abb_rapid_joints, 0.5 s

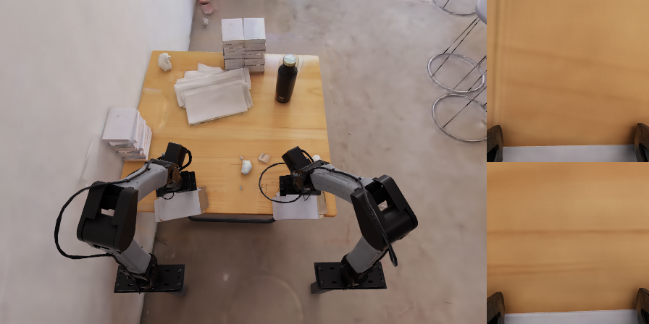R joints 29 99 52 -31 6 28, 292 -172 14, 24 0 -97, 0 -100 0, 89. L joints -14 97 50 -32 -5 -24, 304 248 14, 21 4 -98, 17 -98 0, 89. Camera -110 16 986, 47 0 -88, -1 -100 -1
T_ROB_R: MoveAbsJ [28.7,98.8,52.1,-31.1,6.4,27.8], vmax, fine, tool0;
T_ROB_R: g_MoveTo 88.5;
T_ROB_L: MoveAbsJ [-14.4,96.9,49.9,-31.8,-5.0,-23.9], vmax, fine, tool0;
T_ROB_L: g_MoveTo 89.4;

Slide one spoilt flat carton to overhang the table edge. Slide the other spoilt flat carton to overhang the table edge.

T_ROB_R: MoveAbsJ [28.9,99.3,51.6,-32.4,5.4,26.5], vmax, fine, tool0;
T_ROB_R: g_MoveTo 88.1;
T_ROB_L: MoveAbsJ [-14.5,95.8,48.5,-33.1,-5.1,-25.8], vmax, fine, tool0;
T_ROB_L: g_MoveTo 88.8;
